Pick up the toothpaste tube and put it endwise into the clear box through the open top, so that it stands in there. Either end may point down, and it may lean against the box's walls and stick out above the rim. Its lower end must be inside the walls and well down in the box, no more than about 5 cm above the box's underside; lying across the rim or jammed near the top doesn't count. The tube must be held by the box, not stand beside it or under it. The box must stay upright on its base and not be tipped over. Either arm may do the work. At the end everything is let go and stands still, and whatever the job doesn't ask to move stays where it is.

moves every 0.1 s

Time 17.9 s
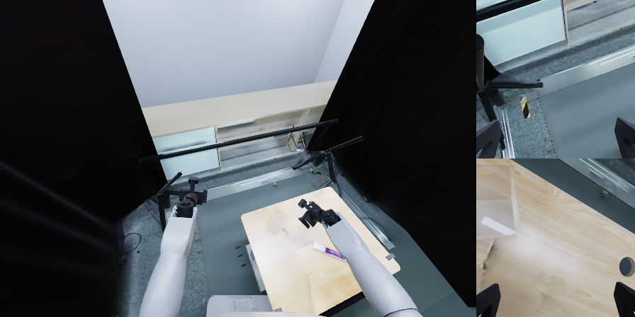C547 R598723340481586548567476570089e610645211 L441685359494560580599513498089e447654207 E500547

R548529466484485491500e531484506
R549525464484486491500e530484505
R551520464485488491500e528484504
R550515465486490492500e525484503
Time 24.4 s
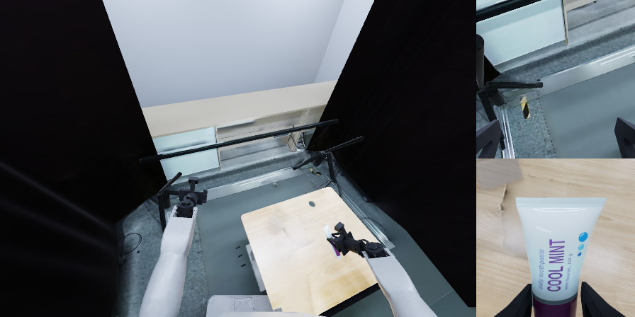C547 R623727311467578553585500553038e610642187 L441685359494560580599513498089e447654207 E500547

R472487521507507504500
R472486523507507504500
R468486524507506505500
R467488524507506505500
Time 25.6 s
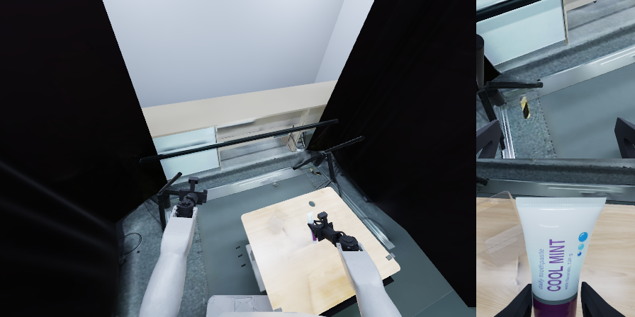C547 R601720327472566570593500538038e590650189 L441685359494560580599513498089e447654207 E500547

R494494508502501500500
R494494508502502500500
R492495508502502501500
R492495507
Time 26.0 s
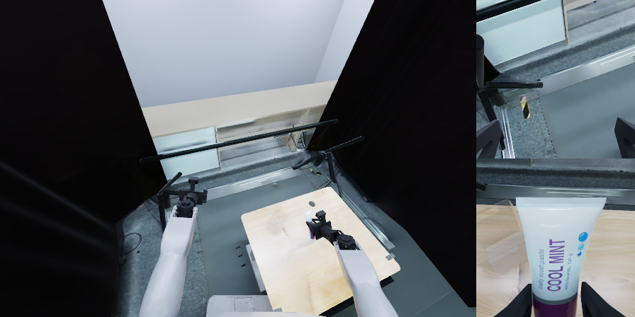C547 R599718329472564572593500536038e588651190 L441685359494560580599513498089e447654207 E500547

R495496505
R498496504
R500497503
R500497503
R500497503
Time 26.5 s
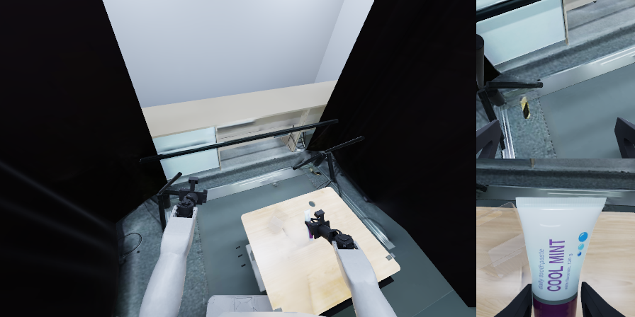C547 R598718330472564572593500536038e588651190 L441685359494560580599513498089e447654207 E500547

R500498502
hold
hold
hold
R488497508503503501500
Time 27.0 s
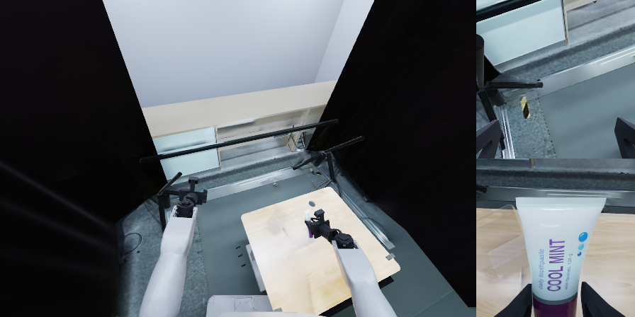C547 R598718331473564572594500535038e586651191 L441685359494560580599513498089e447654207 E500547

R476494517505505502500
R465491521507505504500
R461490523507504504500
R467491522507505502500
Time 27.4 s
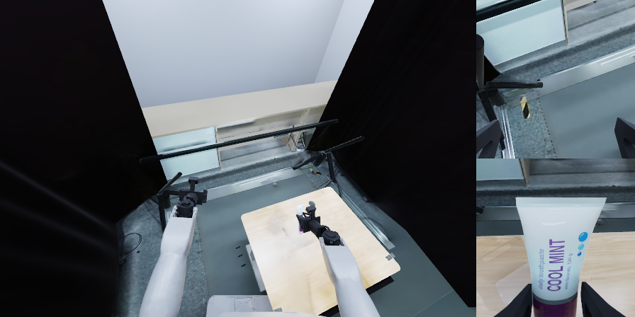C547 R586715339477556579596500527038e576653193 L441685359494560580599513498089e447654207 E500547

R469491521507505502500
R469492521507506502500
R467493521507506502500
R464493521507505503500
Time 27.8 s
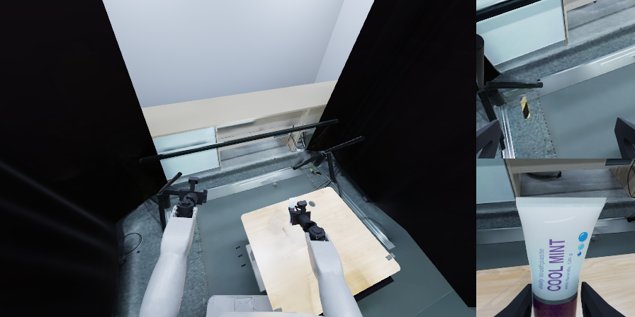C547 R575711347484547587598499518038e565654197 L441685359494560580599513498089e447654207 E500547

R465493520508507503500
R468493521510509502500e479500510
R470495517509507502500e488500508
R482514507504502501500
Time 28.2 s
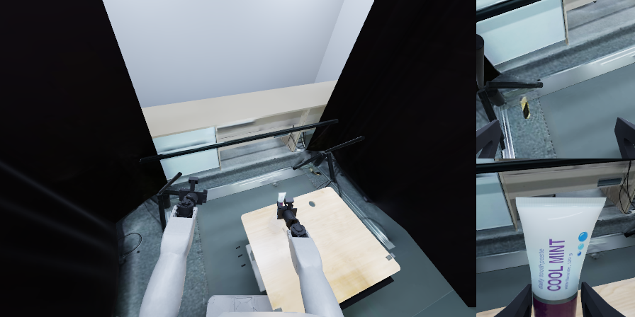C547 R561709355491536593600501509038e557654201 L441685359494560580599513498089e447654207 E500547

R502531500
R506525497e514501505
R502526496e517501505
R503529498
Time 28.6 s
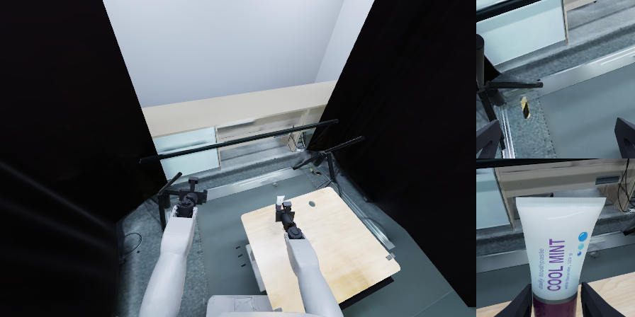C547 R562719354492536593600500508038e560655204 L441685359494560580599513498089e447654207 E500547

R505530498
R502527498
R501522499
R500519501e509500511
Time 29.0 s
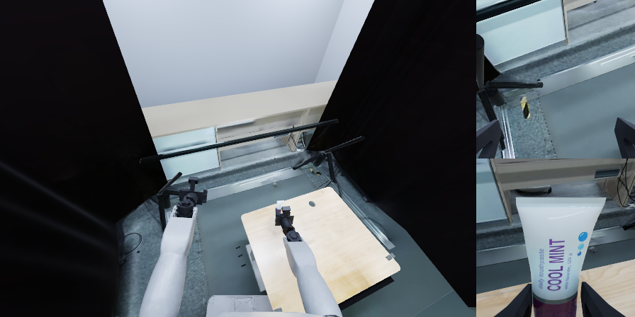C547 R563730353493537593600500507038e561655208 L441685359494560580599513498089e447654207 E500547

R500516500e510500509
R502510499
R505507500
R503508500
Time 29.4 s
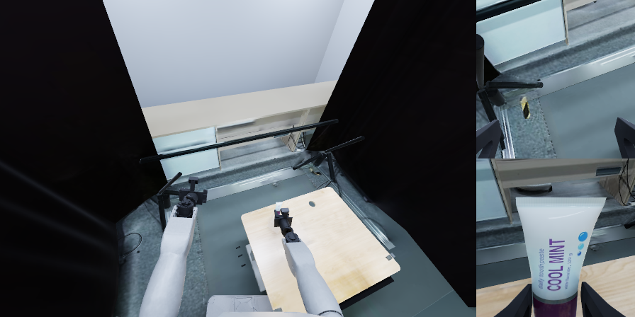C547 R562734353493536593600500508038e563655211 L441685359494560580599513498089e447654207 E500547

R502508500
R501509499
R501509499
R500508500e507500505
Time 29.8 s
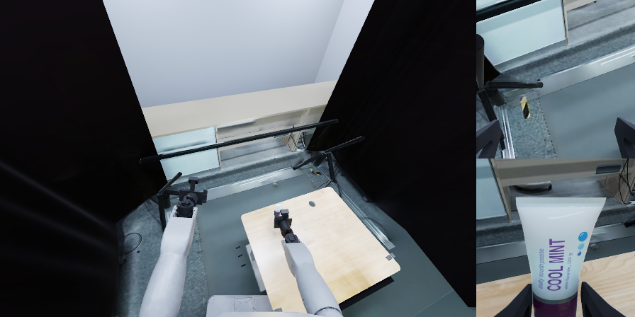C547 R563737352493537593600500507038e563655212 L441685359494560580599513498089e447654207 E500547

R500506500e508500504
R502503500
R505501500
R503500500
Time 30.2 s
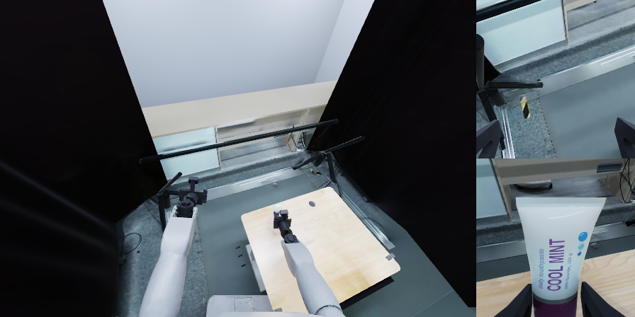C547 R562739352493537593600500508038e564654213 L441685359494560580599513498089e447654207 E500547

R502501500
R502501500
hold
hold
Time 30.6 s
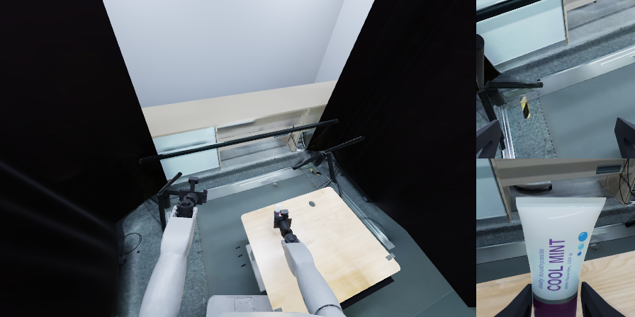C547 R563738353493536593600500508038e565654214 L441685359494560580599513498089e447654207 E500547

hold
hold
hold
R499500499500499500538
R500500500500500500538
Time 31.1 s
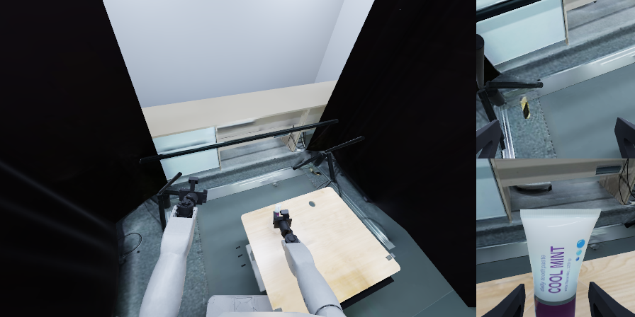C547 R563738353493536593600500508059e565654214 L441685359494560580599513498089e447654207 E500547

R501501499500500500525
R499501499500500501506
hold
hold
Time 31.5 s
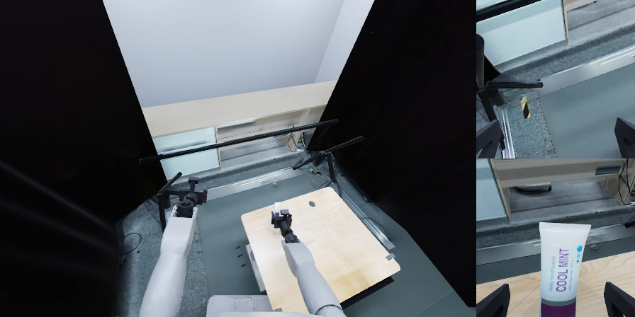C547 R563738353493536593600500508074e565654213 L441685359494560580599513498089e447654207 E500547

hold
R501495488
R502489476
R502484468
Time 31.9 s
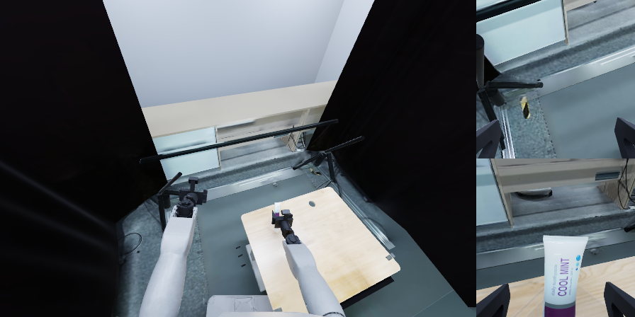C547 R563733350492534594600500508074e565655207 L441685359494560580599513498089e447654207 E500547

R504485463
R504477468
R504468474
R503462481
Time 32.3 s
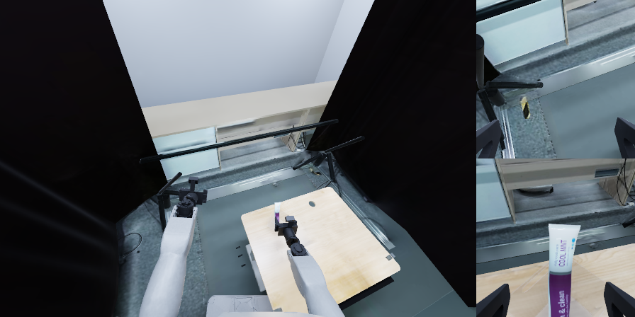C547 R564723338492536593600501508074e567653191 L441685359494560580599513498089e447654207 E500547

R503457486
R502474492
R501491496
R501503497
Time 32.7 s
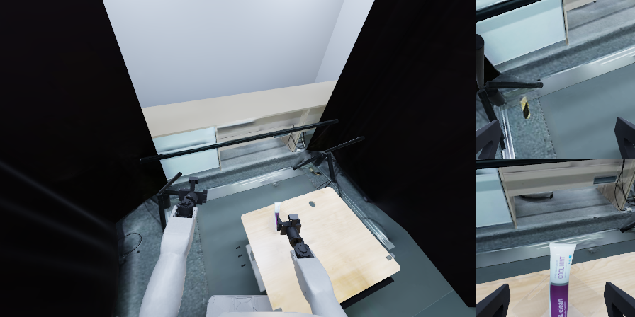C547 R564713336492535593600501508074e568652185 L441685359494560580599513498089e447654207 E500547

R501502499
hold
hold
hold
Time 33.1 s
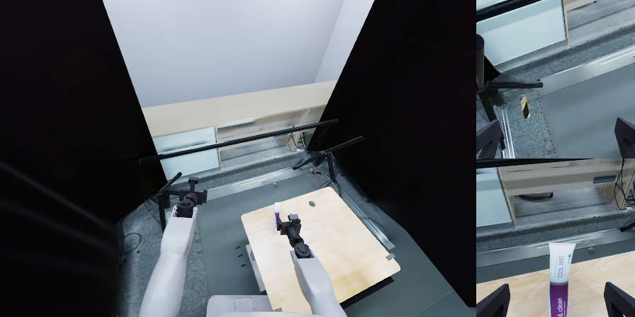C547 R564714336492535593600501508074e568652185 L441685359494560580599513498089e447654207 E500547

hold
hold
hold
hold
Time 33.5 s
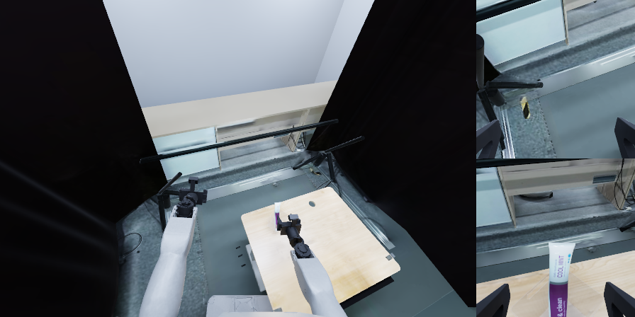C547 R564714336492535593600501508074e568652185 L441685359494560580599513498089e447654207 E500547

hold
hold
hold
hold
